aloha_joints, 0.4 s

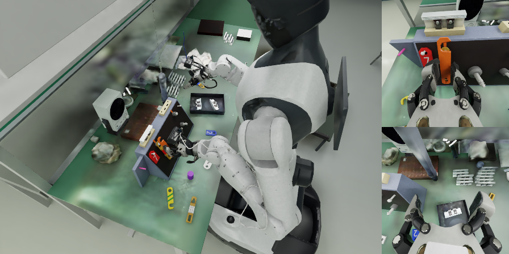R joints -88 -75 90 -126 -73 1 63, 463 -228 207, 81 16 -56, 17 -98 -3, 120. L joints 112 -71 -63 -128 90 36 -25, 364 190 172, 93 8 -37, 8 -100 -2, 25. Camera 48 628 995, 26 -56 -79, -91 -41 0
[1.955, -1.245, -1.103, -2.230, 1.578, 0.629, -0.433, 0.21, -1.539, -1.314, 1.565, -2.192, -1.276, 0.017, 1.093, 1.00]

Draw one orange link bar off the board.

[1.931, -1.186, -1.207, -2.333, 1.524, 0.587, -0.562, 0.00, -1.539, -1.314, 1.565, -2.192, -1.276, 0.017, 1.093, 1.00]
